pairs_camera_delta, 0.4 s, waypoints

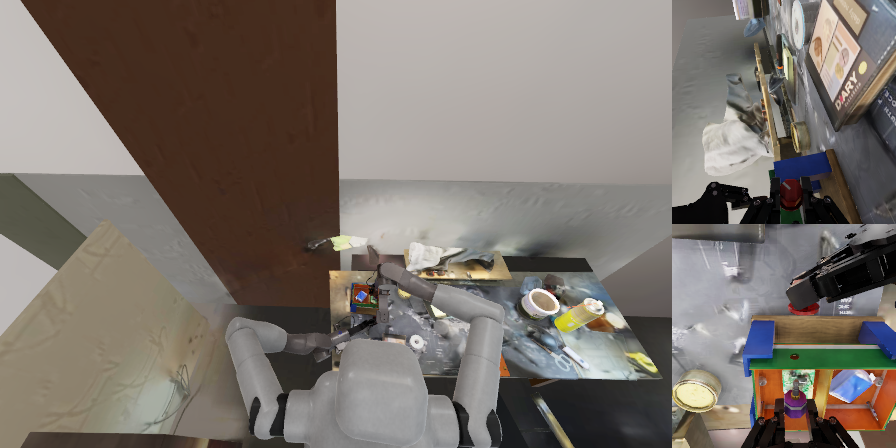R 183 313 1162, 2 50 87, -100 -6 6, 19. L 169 414 1125, 89 -24 39, -16 64 75, 18. Camera 1197, -1 -65 -76

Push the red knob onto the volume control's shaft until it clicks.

R: position x=+1 y=+2 z=+2 rotation rx=-0.1 ry=+0.1 rz=-0.1 grip=-19 | L: position x=+2 y=-3 z=-2 rotation rx=+0.3 ry=+0.3 rz=+0.1 grip=-18
